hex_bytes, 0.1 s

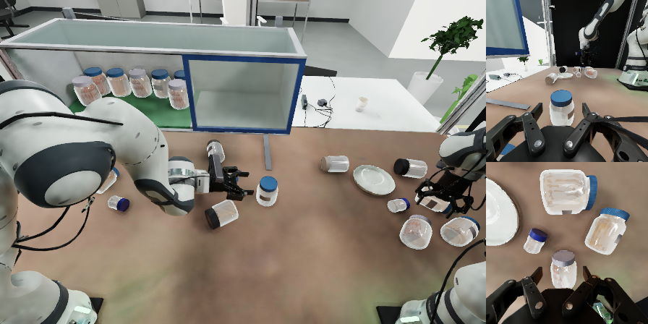R 722 705 476, -9 97 -21, 75 -7 -66, 88. L 52 686 573, 95 24 18, 19 0 -98, 87. Camera 822, 2 71 71, 100 -3 0

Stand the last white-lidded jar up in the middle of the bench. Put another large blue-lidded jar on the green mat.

8008008008087FF8060048007FB80180080080000D
